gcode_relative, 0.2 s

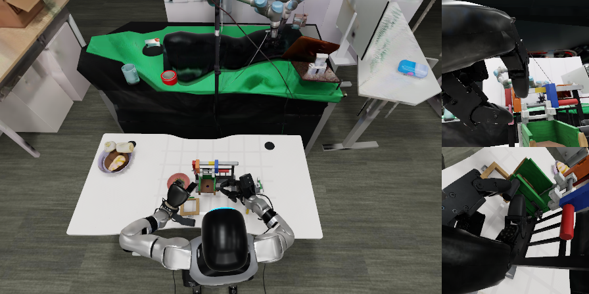R 312 -19 141, 6 100 2, 93 -5 -36, 11, tips -8 79 125, 2 100 124, -44 50 62. L 300 107 191, 64 -46 -61, -21 66 -72, 25, tips -15 -70 126, -14 -105 125, -52 -47 58. Camera -146 11 1138, 57 -3 -82, -7 -100 -1

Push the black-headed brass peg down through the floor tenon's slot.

T1 G91 G1 X0.4 Y0.3 Z-0.4 A0.0 B0.0 C0.0 S0.0
T2 G91 G1 X0.0 Y0.0 Z0.0 A0.0 B0.0 C0.0 S30.7
